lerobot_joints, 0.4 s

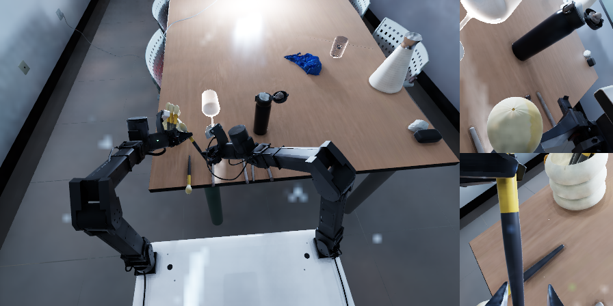R joints 41 106 65 13 -20 10, 355 82 132, 39 80 -45, 77 -56 -32, 27. L joints -3 92 61 -4 54 -20, 397 145 188, 44 -83 -34, -44 -53 73, 13. Camera -179 22 881, 57 -3 -82, -8 -100 -2
{"right_j1.pos": 40.6, "right_j2.pos": 105.7, "right_j3.pos": 64.7, "right_j4.pos": 13.5, "right_j5.pos": -19.7, "right_j6.pos": 10.1, "right_grip.pos": 31, "left_j1.pos": -3.5, "left_j2.pos": 91.8, "left_j3.pos": 60.6, "left_j4.pos": -3.8, "left_j5.pos": 53.5, "left_j6.pos": -19.8, "left_grip.pos": 15}

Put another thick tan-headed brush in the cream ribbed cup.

{"right_j1.pos": 46.9, "right_j2.pos": 105.8, "right_j3.pos": 67.5, "right_j4.pos": 4.6, "right_j5.pos": -4.2, "right_j6.pos": 17.2, "right_grip.pos": 31, "left_j1.pos": -0.4, "left_j2.pos": 91.9, "left_j3.pos": 72.8, "left_j4.pos": -23.4, "left_j5.pos": 48.1, "left_j6.pos": -6.8, "left_grip.pos": 0}
